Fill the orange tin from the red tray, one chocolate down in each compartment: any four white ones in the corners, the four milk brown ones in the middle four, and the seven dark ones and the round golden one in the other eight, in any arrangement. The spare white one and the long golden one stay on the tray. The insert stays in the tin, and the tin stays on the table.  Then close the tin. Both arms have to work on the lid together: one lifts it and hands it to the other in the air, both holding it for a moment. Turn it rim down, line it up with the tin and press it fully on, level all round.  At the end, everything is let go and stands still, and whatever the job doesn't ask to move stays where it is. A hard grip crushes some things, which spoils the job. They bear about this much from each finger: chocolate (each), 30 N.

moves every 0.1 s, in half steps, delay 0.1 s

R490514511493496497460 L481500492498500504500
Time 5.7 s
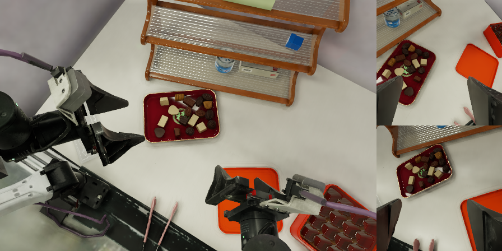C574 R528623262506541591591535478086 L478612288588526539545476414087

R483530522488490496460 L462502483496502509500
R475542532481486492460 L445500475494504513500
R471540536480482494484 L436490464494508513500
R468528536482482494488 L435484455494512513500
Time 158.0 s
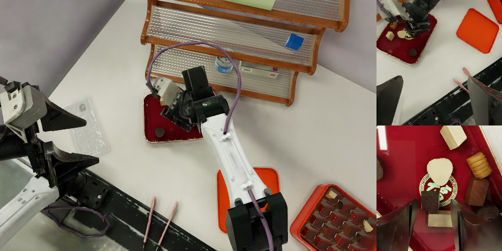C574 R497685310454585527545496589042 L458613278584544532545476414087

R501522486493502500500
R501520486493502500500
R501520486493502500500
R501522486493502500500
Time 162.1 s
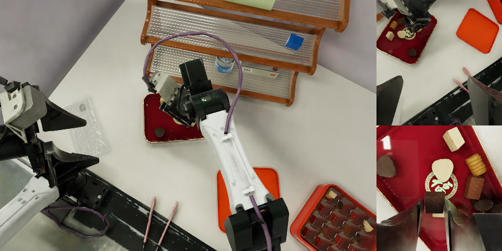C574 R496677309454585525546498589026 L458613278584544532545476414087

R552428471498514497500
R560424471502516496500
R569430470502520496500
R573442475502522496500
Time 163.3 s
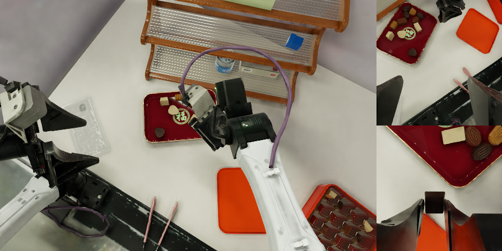C574 R518667290465590526567505574026 L458613278584544532545476414087

R595478471502544492500
R595480468502544492500
R596484466501544490500
R597482467501544490500
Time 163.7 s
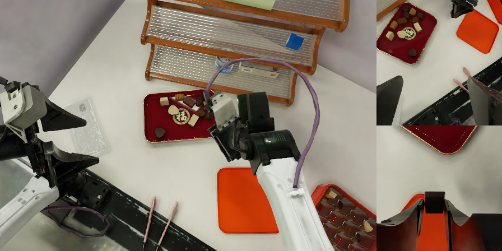C574 R529667283472591529580505560026 L458613278584544532545476414087

R598484469501544490500
R599486466499544491500
R599488463498542492500
R599488463498542492500
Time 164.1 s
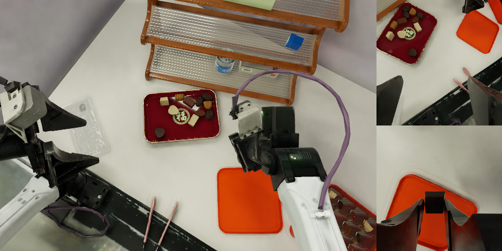C574 R542667276480593531590504544026 L458613278584544532545476414087

R598488462498542492500
R598488457495542491500
R598488457493542492500
R599488455493542492500
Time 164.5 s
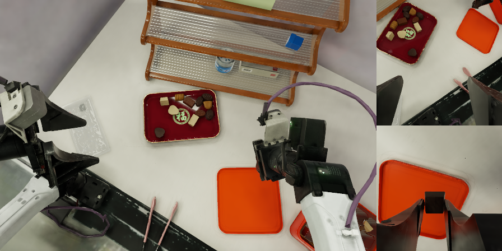C574 R554667270487594533596504526026 L458613278584544532545476414087

R598492450489542493500
R598494446489540493500
R597492448487540494500
R598494446488540496500
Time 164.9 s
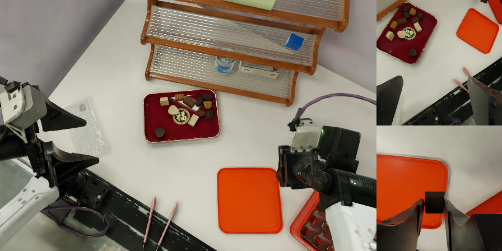C574 R568667265494595532600504507026 L458613278584544532545476414087

R598492446488540496500
R596492447488540496500
R596490449486540497500
R597490451486540497500
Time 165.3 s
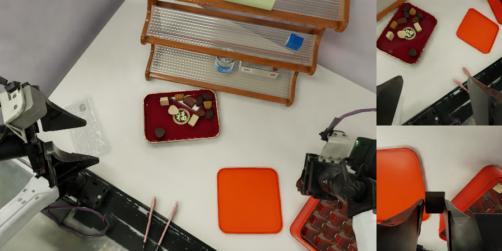C574 R581667258499596528599504488026 L458613278584544532545476414087

R599488455487540498500
R602490460487538498500
R602494460486538499500
R600494456484538500500
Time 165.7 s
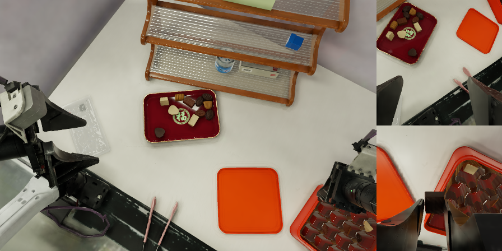C574 R594666252503597525595504470026 L458613278584544532545476414087

R599494455484538500500
R596492454484538500500
R572494464486530499500
R564494466486526499500
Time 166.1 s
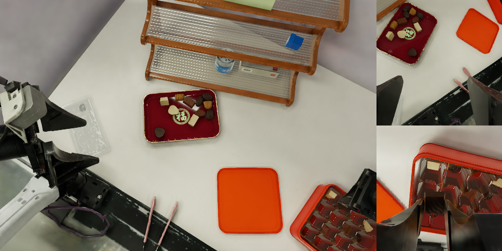C574 R608666247506598520588504453026 L458613278584544532545476414087

R556494469486524499500
R559494469487524498500
R554494470488522500500
R547500469488518500500
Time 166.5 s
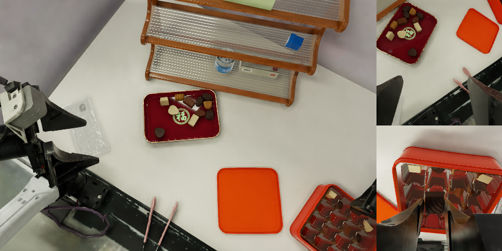C574 R614666245507598517583503445026 L458613278584544532545476414087

R540504474490514499500
R535506477490510499500
R533506478492510498500
R536506478492510498500
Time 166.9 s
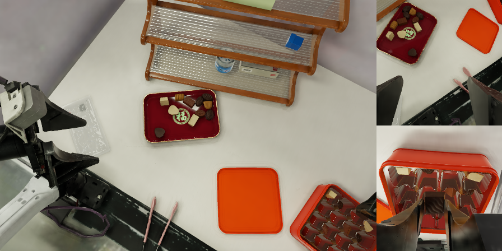C574 R618667242507599515581503441026 L458613278584544532545476414087

R537506480491508496500
R538506482491508496500
R536504486492506495500
R532498488494506494500
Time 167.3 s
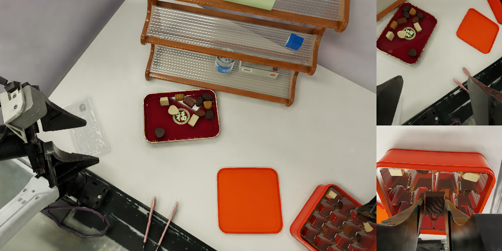C574 R619669241506599514579503439026 L458613278584544532545476414087

R531496489494504494500
R530494491494504494500
R529494490494504494500
R529494490494504494500
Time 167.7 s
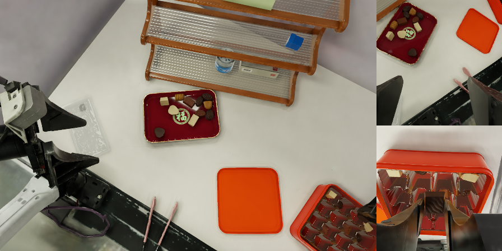C574 R620669241507599513579503439026 L458613278584544532545476414087

R522496489495504496500
R511500491
R501502495
R496500498
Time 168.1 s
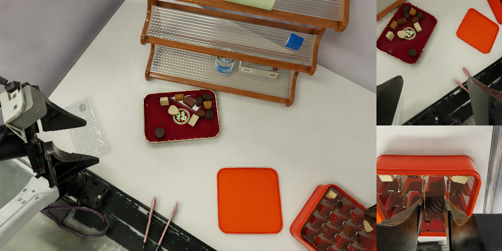C574 R624669240510599512578500437026 L458613278584544532545476414087

R496500498
hold
hold
hold
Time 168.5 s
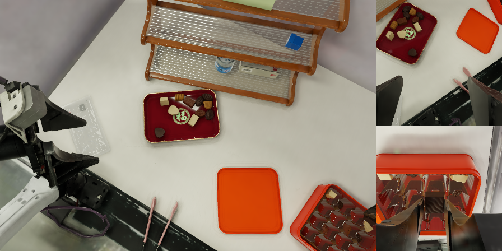C574 R623669239509599511578500437026 L458613278584544532545476414087

hold
R497504499
R495508496
R496512493
R496518493
R494522494
R494522494500502500500
R495522496
R498524497
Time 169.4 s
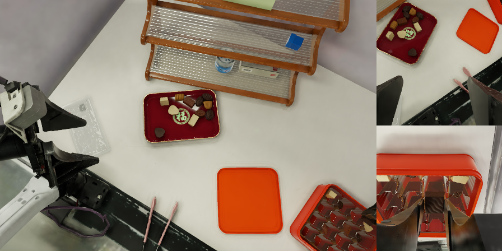C574 R623671239509599510578500437026 L458613278584544532545476414087

R498524497
R498526497
R498528497
R495530496
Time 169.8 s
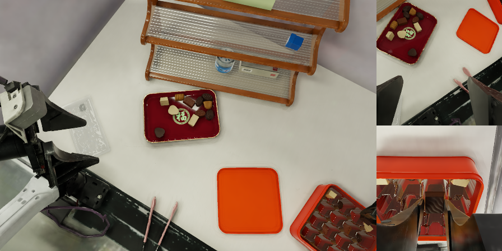C574 R623672239509599511578500437026 L458613278584544532545476414087

R495532496
R495534496
R495532496
R495534496
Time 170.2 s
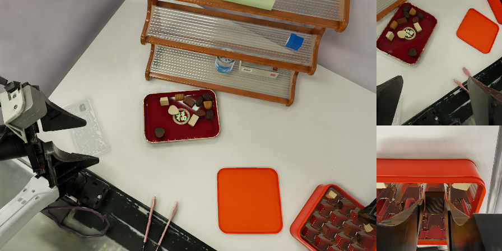C574 R623675239510599511578499437026 L458613278584544532545476414087

R495536496
R495534496
R495530496
R495524496
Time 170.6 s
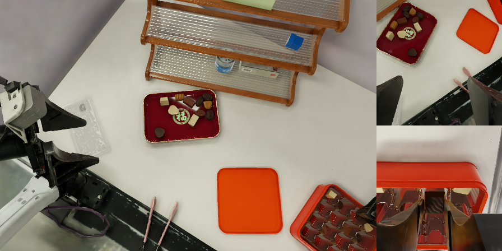C574 R623677239510599511578499437026 L458613278584544532545476414087

R494520494
R494518494
R493520492
R494516494
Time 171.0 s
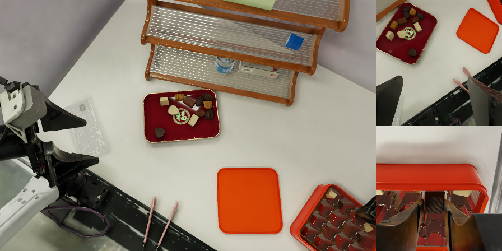C574 R623678239510599511578499437026 L458613278584544532545476414087

R497510495501502502514
R500504500500502500505
hold
R501498502500500500494
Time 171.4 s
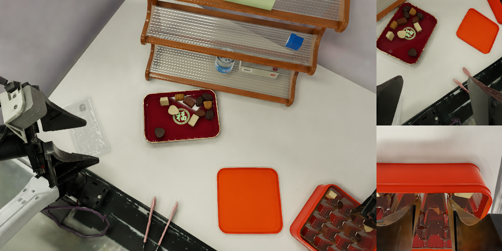C574 R623680238509599511577500437033 L458613278584544532545476414087

hold
hold
hold
hold
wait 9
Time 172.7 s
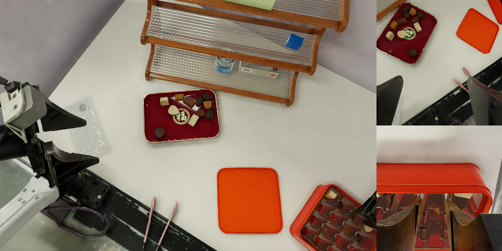C574 R623680238509599510577500437030 L458613278584544532545476414087

hold
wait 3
R500490500
R500480500
R500468500
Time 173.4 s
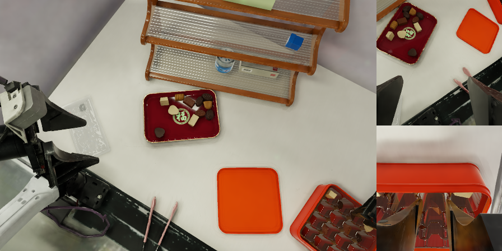C574 R623679238509599510577500437030 L458613278584544532545476414087

R497462499
R493448500
R490434499
R476430507502500499500
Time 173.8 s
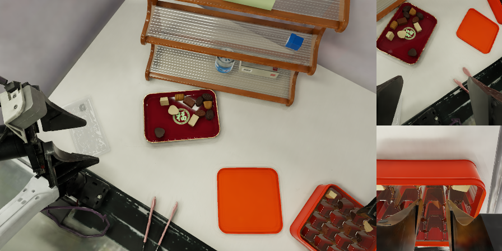C574 R623675239509599510577500436030 L458613278584544532545476414087

R461430517
R442440523503498498500
R432440531505496497500
R431444537508496493500
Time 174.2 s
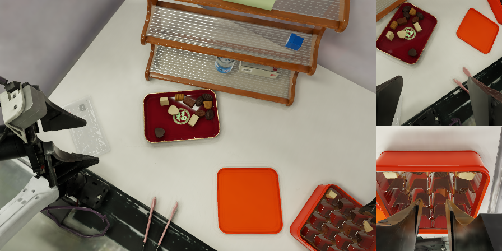C574 R619668241507599510577500437030 L458613278584544532545476414087

R433450536508498493500
R426464540508500493500
R417478541508500493500
R410488540508500493508
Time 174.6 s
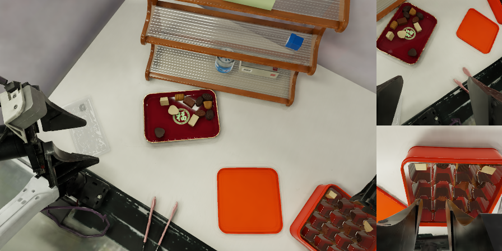C574 R610662248510599513579500439030 L458613278584544532545476414087

R411494542508500493508
R417494548511500491506
R422494549513502490500
R422496549513502490500
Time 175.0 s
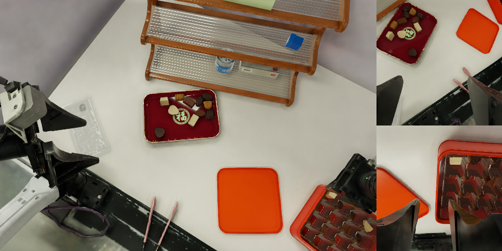C574 R596662255510598515581500441037 L458613278584544532545476414087

R422494549513502490500
R422494549513502490500
R424494548514502492500
R423496546514502492500
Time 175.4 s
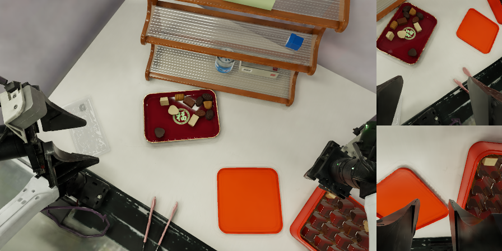C574 R584663263512598518582500443037 L458613278584544532545476414087

R426496547515502491500
R424500548513502490500
R424502548513502490500
R424504548511502491500
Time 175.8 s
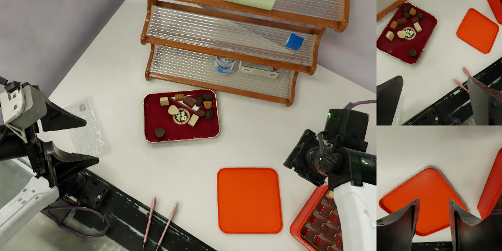C574 R571662271514596523583501445037 L458613278584544532545476414087

R427508553512504493500
R427510558512504493500
R429508564514504492500
R428504567515502491500
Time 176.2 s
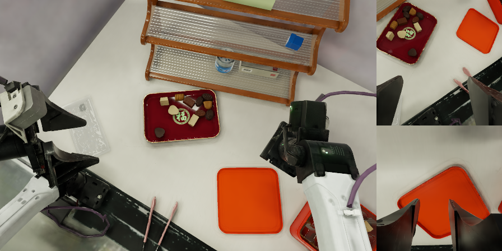C574 R558664277516596524584500446037 L458613278584544532545476414087

R428502567516502492500
R427504565516502492500
R429506564515502493500
R426506563514502492500
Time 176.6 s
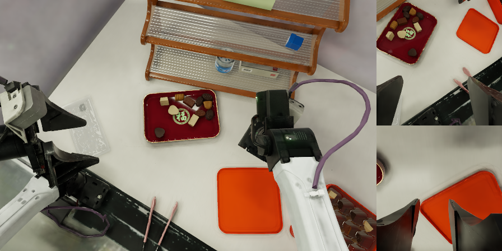C574 R546666285517594528585500447037 L458613278584544532545476414087

R426506563514502492500
R425506562514502492500
R426506556514502492500
R429504552512502493500
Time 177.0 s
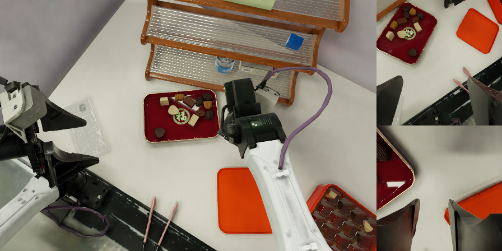C574 R534667294519593533586501449037 L458613278584544532545476414087

R433506547511502491500
R435504544509502492500
R439506539508502490500
R444510536507502491500
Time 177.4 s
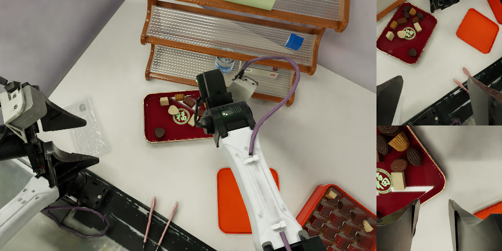C574 R523669302520591538586502449037 L458613278584544532545476414087

R449514531507500491500
R467512520503502493500
R473516514503502493500
R476516514503502493500
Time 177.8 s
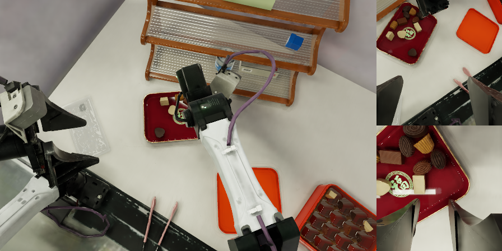C574 R515671307520590539587502450037 L458613278584544532545476414087

R475516517505502492500
R478512513503500493500
R479514508503500493500
R485510507503500493500
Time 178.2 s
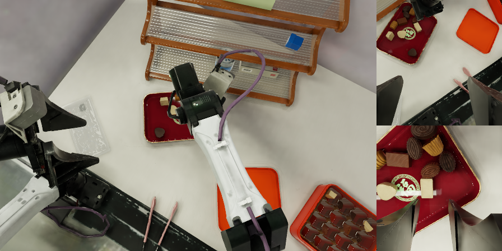C574 R511674309521589540586502450037 L458613278584544532545476414087

R486510508504500495500
R485510509504500495500
R485512509504500495500
R483512510504500495500
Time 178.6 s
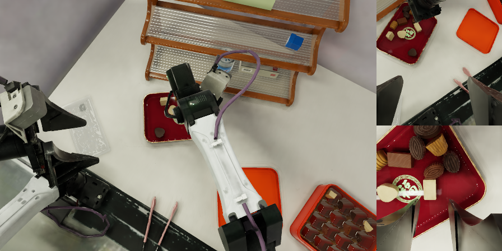C574 R510676310521589539586502450037 L458613278584544532545476414087

R484510508504500495500
R487504506504500495500
R492500502504500495500
R495496503504500495500
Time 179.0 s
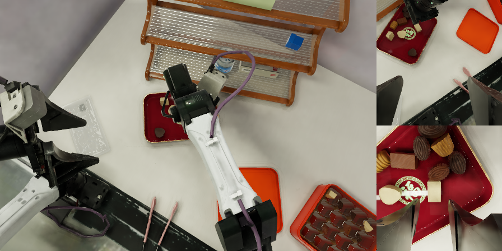C574 R508678311521589539586502450037 L458613278584544532545476414087

R497496502504500495500
R497496502504500495500
R497498502
R497498502
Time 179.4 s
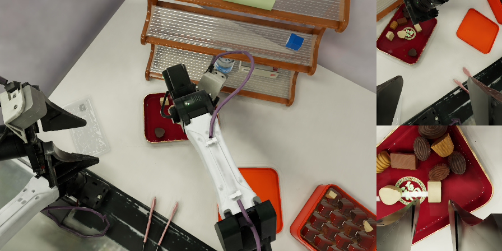C574 R508678311522589540586501449037 L458613278584544532545476414087

R498498504
hold
hold
hold
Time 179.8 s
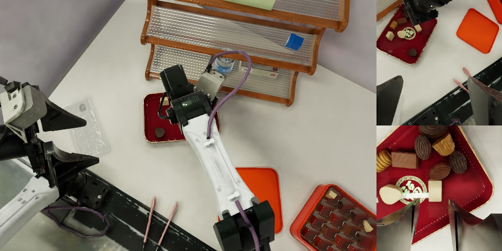C574 R508678311524588540586500450037 L458613278584544532545476414087

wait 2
R502506503
R504512502
R507518500
R510524497
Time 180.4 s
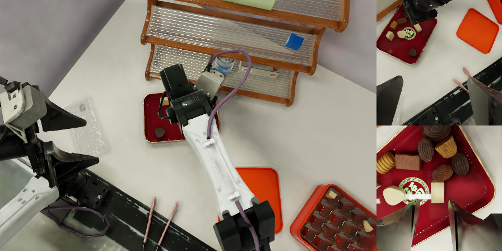C574 R507677312523588542586502450037 L458613278584544532545476414087

R512532493
R513530490495500499500
R514528492
R512528493
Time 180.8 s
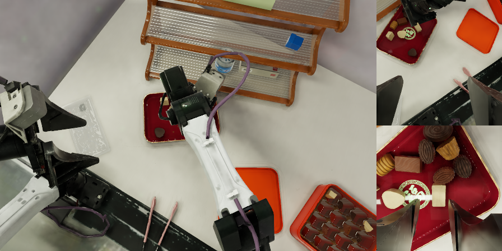C574 R507680312523588543586502450037 L458613278584544532545476414087

R512528493
R511528491
R513530490
R513530490495500499500
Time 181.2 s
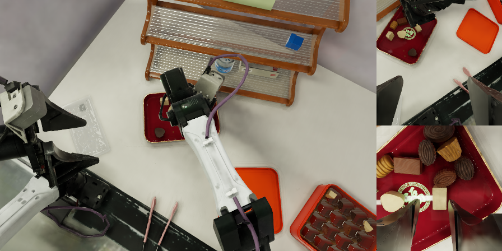C574 R507682313523587543586503450037 L458613278584544532545476414087

R513532490495500499500
R513532490
R513530490493500497500
R514532489493500497500
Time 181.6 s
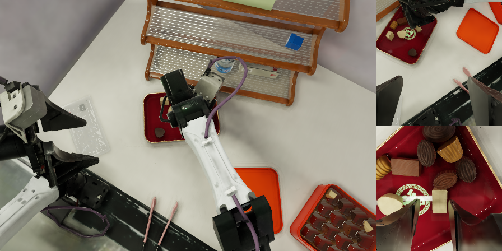C574 R507684313523587543586503450037 L458613278584544532545476414087

R513530490495500499500
R513528490
R513528487493500497500
R513522487493500497500
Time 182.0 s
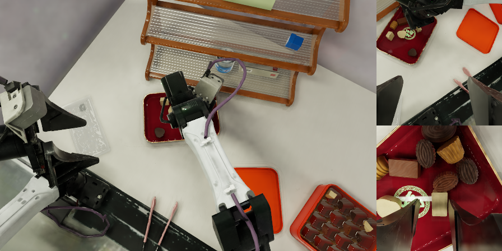C574 R507686313522587543586503450037 L458613278584544532545476414087

R514520489493500497500
R515520486493500497500
R515520486493500497500
R513518487493500497500
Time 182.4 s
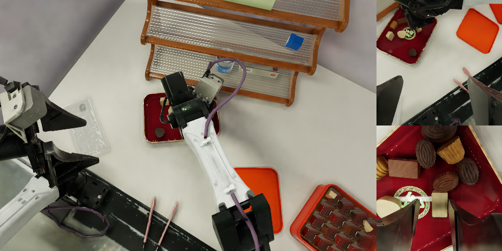C574 R507687312523587543586502450037 L458613278584544532545476414087

R508508493
hold
hold
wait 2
R502500499498500501477
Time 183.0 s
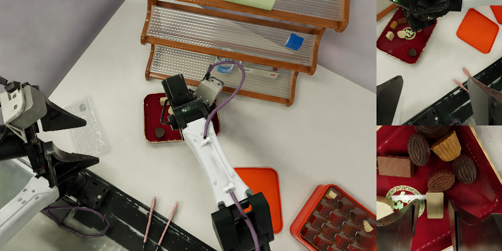C574 R508688311523588541586501450037 L458613278584544532545476414087

R502500499498500501477
R502500499498500501483
R502500499498500501495
R502500499498500501495
